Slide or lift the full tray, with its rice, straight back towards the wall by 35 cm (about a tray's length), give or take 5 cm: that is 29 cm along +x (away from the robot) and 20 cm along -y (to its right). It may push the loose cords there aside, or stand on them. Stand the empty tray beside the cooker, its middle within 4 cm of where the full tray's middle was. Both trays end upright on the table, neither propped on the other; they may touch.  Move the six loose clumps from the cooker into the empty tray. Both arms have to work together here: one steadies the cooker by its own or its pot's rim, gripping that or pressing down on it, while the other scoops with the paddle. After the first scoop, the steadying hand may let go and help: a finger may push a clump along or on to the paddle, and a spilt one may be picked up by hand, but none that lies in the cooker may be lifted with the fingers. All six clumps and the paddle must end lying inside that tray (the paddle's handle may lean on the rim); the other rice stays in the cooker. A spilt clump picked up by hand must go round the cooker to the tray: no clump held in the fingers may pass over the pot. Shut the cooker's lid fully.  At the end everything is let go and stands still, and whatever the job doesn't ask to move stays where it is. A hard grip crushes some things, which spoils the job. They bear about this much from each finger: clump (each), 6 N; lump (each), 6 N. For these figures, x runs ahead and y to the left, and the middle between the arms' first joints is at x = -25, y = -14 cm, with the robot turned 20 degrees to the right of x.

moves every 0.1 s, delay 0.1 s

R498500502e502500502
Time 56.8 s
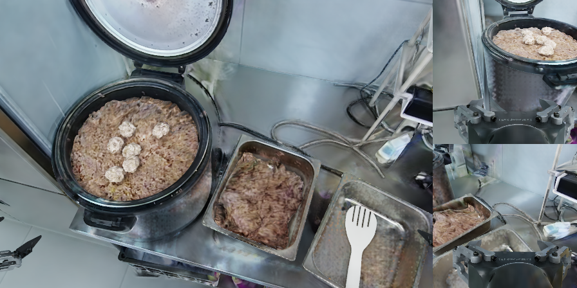C559 R619671306462558572589503545103e624633166 L396670302533557575592499461102e399637161

R492499510501498501500e508500507
R483498520502495503500e516500515
R475497529503493504500e523501524
R468497536503492505500e528500531
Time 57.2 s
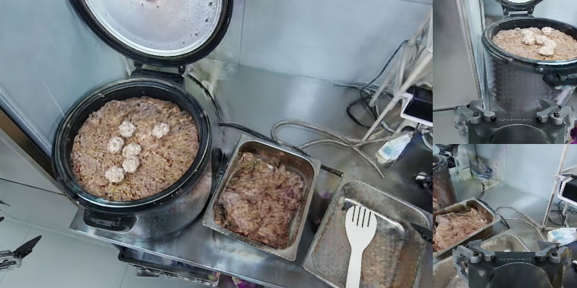C559 R615670312458555572587504548103e628633170 L396670302533557575592499461102e399637161

R459497540503491506500e532498539
R453497543503490506500e534495547
R447498544501490506500e534492555
R442500543500490506500e533488562
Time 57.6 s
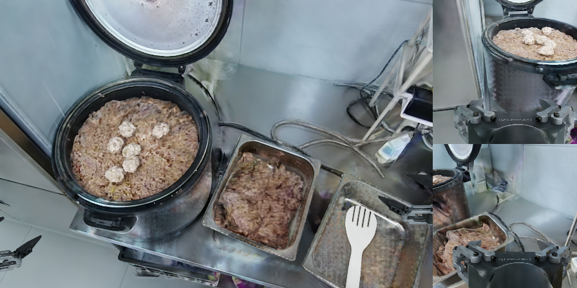C559 R598668328445548568580509559103e640631187 L396670302533557575592499461102e399637161

R437503541499489505500e529484568
R437508537497490503500e524479573
R438511534496491501500e517474575
R440516529494493499500e510470576
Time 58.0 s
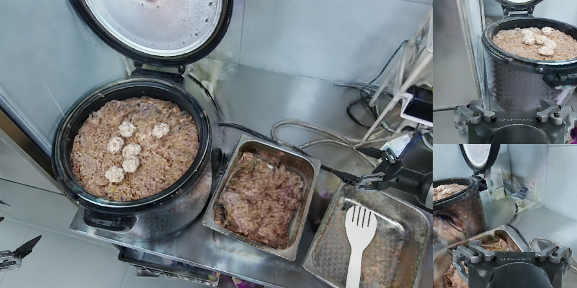C559 R572669344433545559571515569103e650624215 L396670302533557575592499461102e399637161

R445522525493494497500e502467575
R450526520493495495500e494463573
R462529518494497492500e487459568
R470529516494499490500e481459563
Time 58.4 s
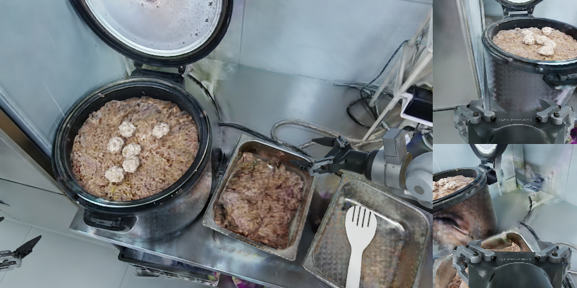C559 R551678354432553550567519572103e650611244 L396670302533557575592499461102e399637161

R479531514494500488500e476460557
R486529513496501487500e472462550
R495527513497502487500e470465543
R500523511498502488500e471468535
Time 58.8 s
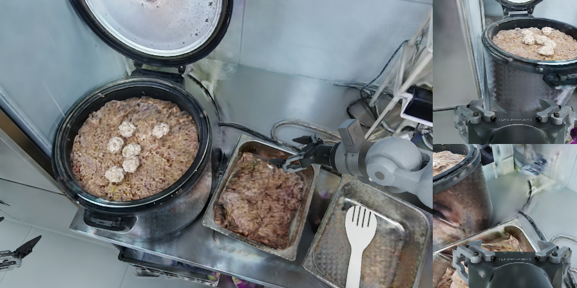C559 R543688359440565547570514570103e641597265 L396670302533557575592499461102e399637161

R505518511499502489500e473473528
R507514509500502490500e476478521
R507509508500502492500e482484514
R504505504500501496500e489490508
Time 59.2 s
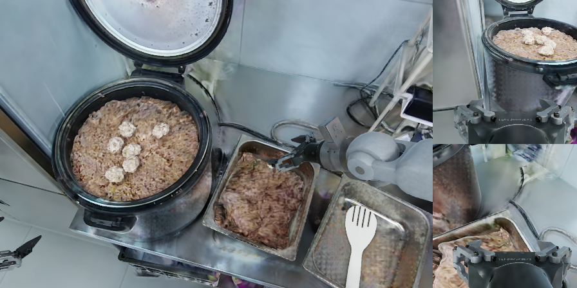C559 R544696363454574548574503567103e630586276 L396670302533557575592499461102e399637161

R502502502e496496503
R502501501
hold
hold
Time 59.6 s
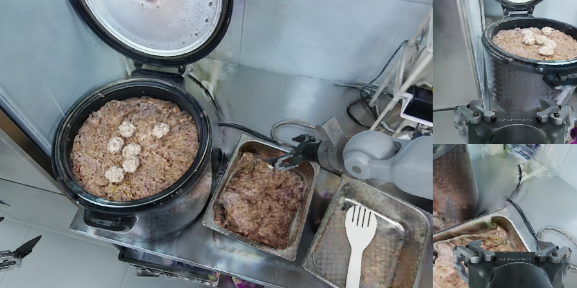C559 R544697364456575548574501567103e627584278 L396670302533557575592499461102e399637161

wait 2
R502505500500500500460
R503510500500500500460
R506520499499500499460
R508527499499500499460
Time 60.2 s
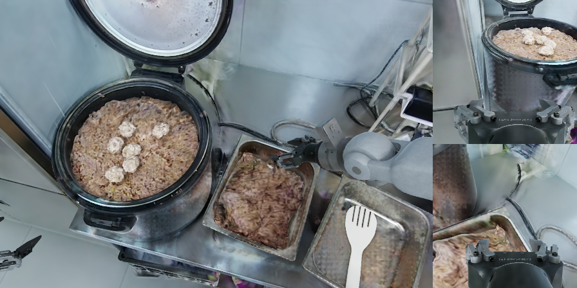C559 R545699365456575549575501567069e627585279 L396670302533557575592499461102e399637161

R509532500500500500460
R510533500500500500460
R509531503499500500463
R507526506499500500477
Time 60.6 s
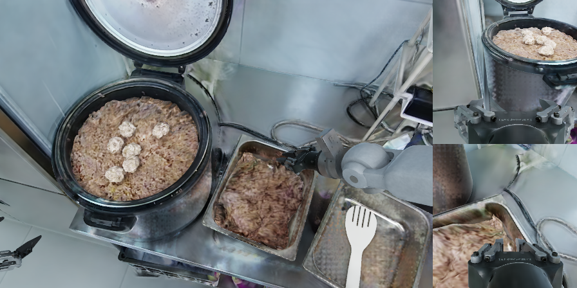C559 R548711365456575548575501567017e626590283 L396670302533557575592499461102e399637161

R507520511500500499491
R506515513
R506508520501501500500
R508504524
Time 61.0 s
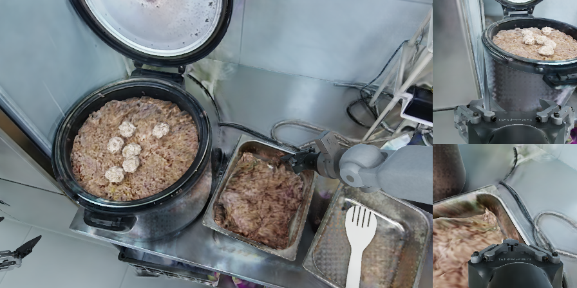C559 R551718368456576548575501567000e624594287 L396670302533557575592499461102e399637161

R509499531502504501500
R509498537503507502500
R511496534504507501500
R512495535504507500500
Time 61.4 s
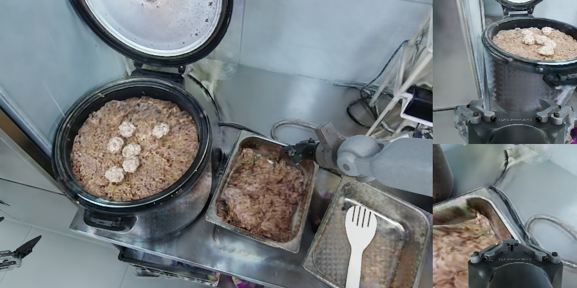C559 R553719379457574551578502563000e621598291 L396670302533557575592499461102e399637161

R510496537503508501500
R509496537504508501500
R512495539505508501500
R511495540504509501500
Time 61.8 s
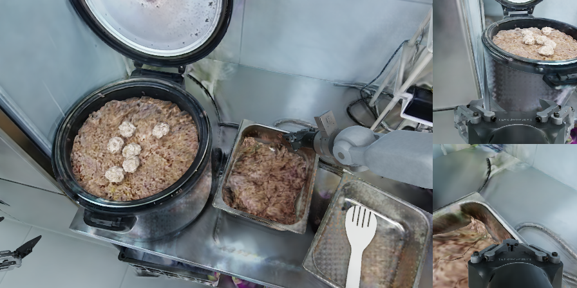C559 R555719390460572556583502556000e619600294 L396670302533557575592499461102e399637161

R511495537504508501500
R511495539505508501500
R512497540505509501500
R511496537504508500500
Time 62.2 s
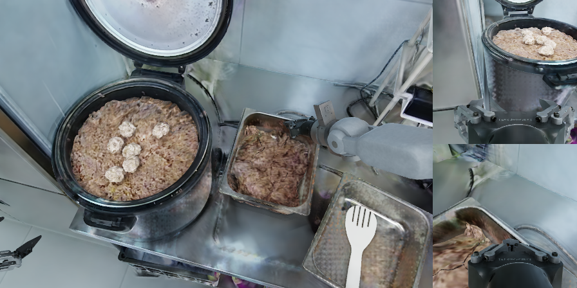C559 R557719403465569563588502547000e615605298 L396670302533557575592499461102e399637161

R511496537504508500500
R511496540505509501500
R511496537505508501500
R512496537504508500500
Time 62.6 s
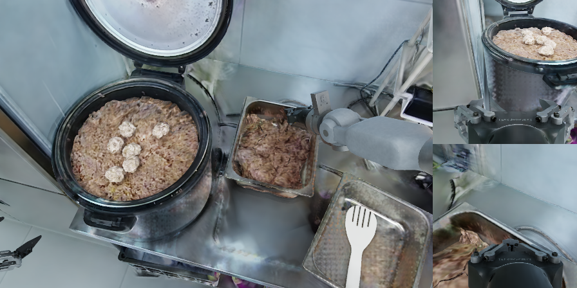C559 R559719418472565570593501536000e609611303 L396670302533557575592499461102e399637161

R512497539504509500500
R510496532504508500500
R511496532504508500500
R511497536504508501500
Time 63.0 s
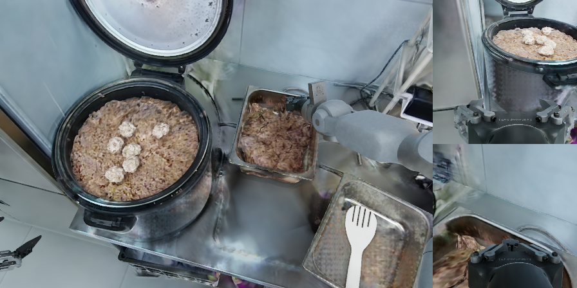C559 R562718429478563575596501528000e604616307 L396670302533557575592499461102e399637161

R510496527504506500500
R511496526504506500500e480509508
R510498530503507500500e473515510
R511496535504508498500
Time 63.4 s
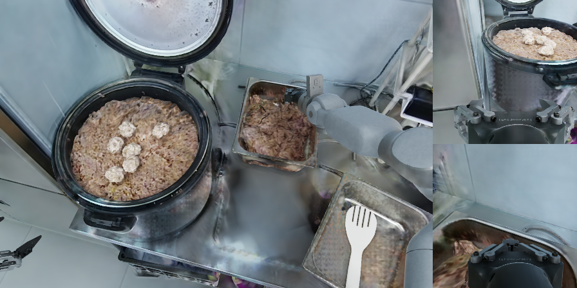C559 R563719441484559579598502518000e595622310 L396670302533557575592499461102e399637161

R513496533504508499500
R510492522504506500500
R508488511503504500500
R504476498502503500500
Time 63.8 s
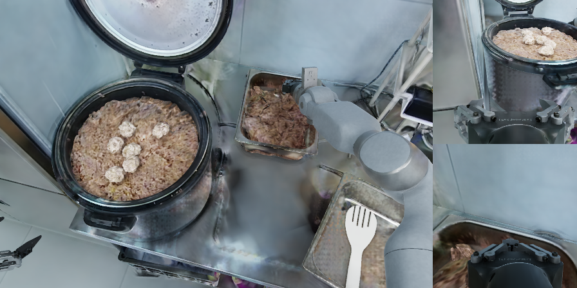C559 R565718450491557582599501511000e586628312 L396670302533557575592499461102e399637161

R501463491
R497466490
R494478490
R496491494
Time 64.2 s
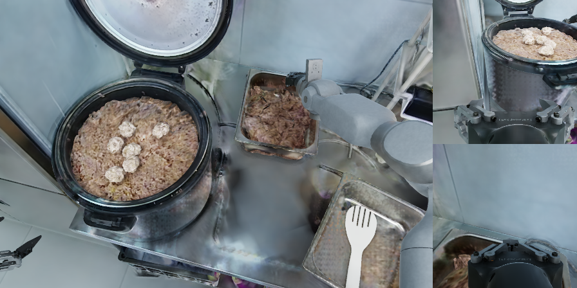C559 R566706448493555583600500508000e592619312 L396670302533557575592499461102e399637161

R499496498
hold
hold
hold
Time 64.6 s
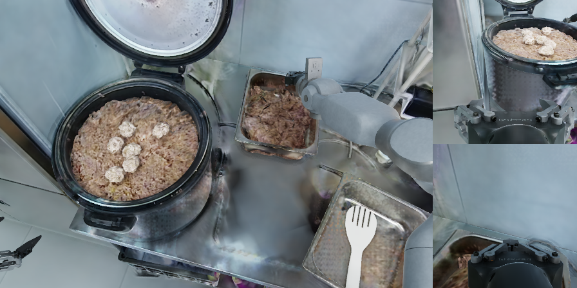C559 R565705447493555583600500509000e593616311 L396670302533557575592499461102e399637161

hold
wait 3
R498499492499499500500
R495498483498499500500
R492496473497498499500
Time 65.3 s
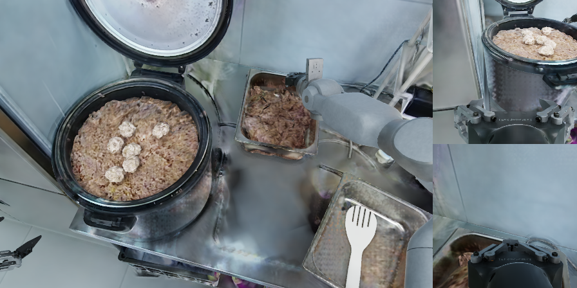C559 R565704445492556583600501509000e595615310 L396670302533557575592499461102e399637161

R489496466495497499500
R488496465495497500500
R488496465496497500500
R488498463495497500500
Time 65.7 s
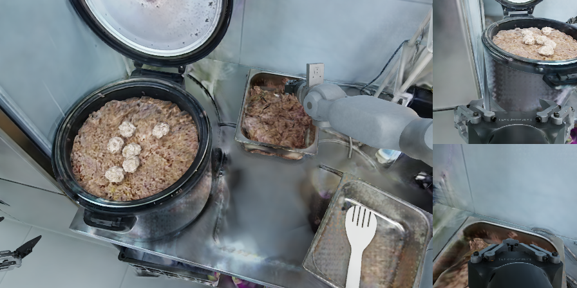C559 R562702433491560579599501511000e602606307 L396670302533557575592499461102e399637161

R488498462495497499500
R492497474497498499500
R491500473498498500500
R492501468498499500500
